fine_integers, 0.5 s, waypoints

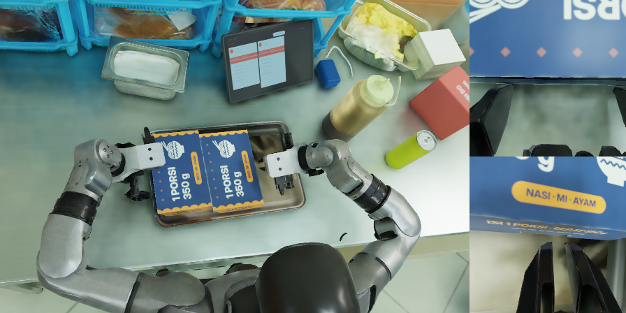R 295 -71 45, 18 52 -84, 93 20 32, 10. L 274 184 22, 5 -53 -85, -99 -11 1, 81. Camera -3 194 849, 36 -23 -91, -7 -97 22
29454,-7055,4527,-17040,-22901,-8164,1001,27359,18376,2216,20135,-18044,5641,8115

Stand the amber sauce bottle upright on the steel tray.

30722,-12263,12272,-19776,-18911,-10632,8109,27159,22018,7769,22377,-15934,6257,8100
